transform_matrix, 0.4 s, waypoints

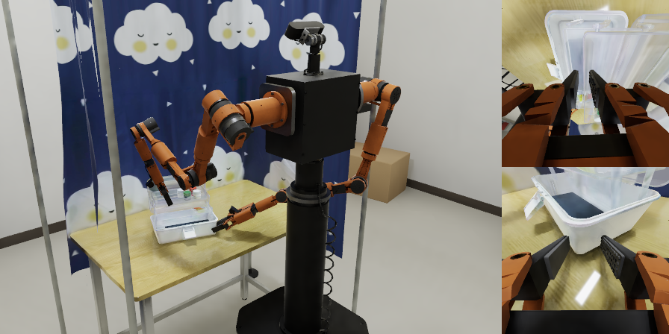R 383 153 31, 66 56 -51, 64 -76 0, 46. L 493 314 161, -12 -32 -94, 94 -33 -1, 16. Camera -1038 1140 935, 72 -60 -34, -64 -77 0
right matrix: 0.388 0.644 0.659 0.383 0.324 -0.765 0.557 0.153 0.863 -0.003 -0.505 0.031; gripper: 0.046
left matrix: 0.306 0.944 -0.120 0.493 0.888 -0.329 -0.321 0.314 -0.342 -0.008 -0.940 0.161; gripper: 0.016

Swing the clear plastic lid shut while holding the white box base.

right matrix: 0.389 0.644 0.659 0.383 0.323 -0.765 0.557 0.153 0.863 -0.004 -0.505 0.031; gripper: 0.045
left matrix: 0.309 0.943 -0.125 0.495 0.887 -0.333 -0.320 0.322 -0.344 -0.012 -0.939 0.186; gripper: 0.034
